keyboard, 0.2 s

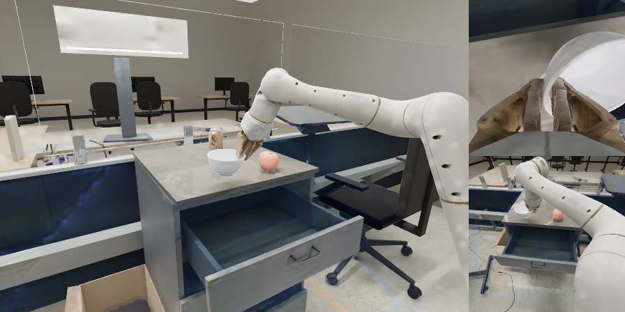R 25 258 849, -36 91 23, -86 -22 -45, 5. Camera 350, 0 28 96, 100 -1 0

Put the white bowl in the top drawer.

> d3 s4 q1 x4
